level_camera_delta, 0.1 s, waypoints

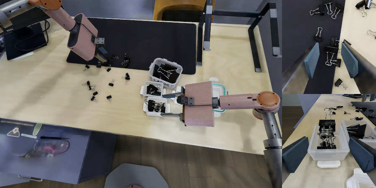R 56 524 181, -89 44 12, 13 -1 99, 64. L -194 512 410, 34 94 4, -2 5 -100, 36. Camera 569, -6 91 40, 100 6 0

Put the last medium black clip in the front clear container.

R501502499499500499494 L500500500500501500501
